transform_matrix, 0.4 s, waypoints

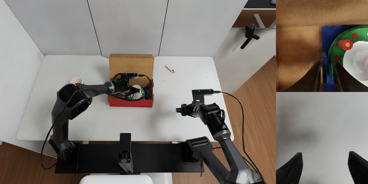R 172 -292 171, 43 0 -90, 0 -100 0, 61. L 330 31 60, 35 -3 -94, -3 -100 2, 16. Camera -143 -25 933, 48 -2 -88, -1 -100 1
right matrix: 0.903 -0.002 0.429 0.172 -0.003 -1.000 0.001 -0.292 0.429 -0.002 -0.903 0.171; gripper: 0.061
left matrix: 0.936 -0.035 0.351 0.330 -0.027 -0.999 -0.027 0.031 0.352 0.016 -0.936 0.060; gripper: 0.016

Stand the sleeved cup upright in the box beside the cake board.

right matrix: 0.902 -0.002 0.432 0.173 -0.001 -1.000 -0.003 -0.291 0.432 0.002 -0.902 0.171; gripper: 0.060
left matrix: 0.928 0.049 0.370 0.317 0.054 -0.999 -0.003 0.076 0.369 0.023 -0.929 0.134; gripper: 0.021
